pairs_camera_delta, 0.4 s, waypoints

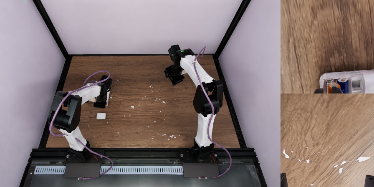R 183 -76 993, -10 42 90, 51 80 -32, 60. L -251 64 1034, -23 37 90, 7 -92 39, 5. Camera 946, -1 -52 -85

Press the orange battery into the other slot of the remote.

R: position x=+0 y=+0 z=+0 grip=+1 | L: position x=-1 y=+7 z=+11 rotation rx=+0.2 ry=+0.0 rz=+0.0 grip=+1
